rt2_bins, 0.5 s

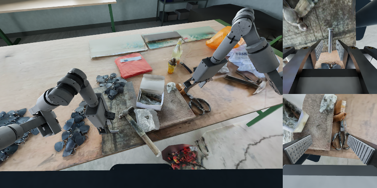R 482 -266 154, 16 7 -98, 38 -93 0, 81. L 313 157 73, 0 -5 -100, -100 -1 0, 36. Base. Head 0 50. Camera 61 0 621, 64 0 -77, -1 -100 0

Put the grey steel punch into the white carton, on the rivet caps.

0 128 128 128 128 128 128 0 126 127 124 127 128 126 137 128 128 128 128 128
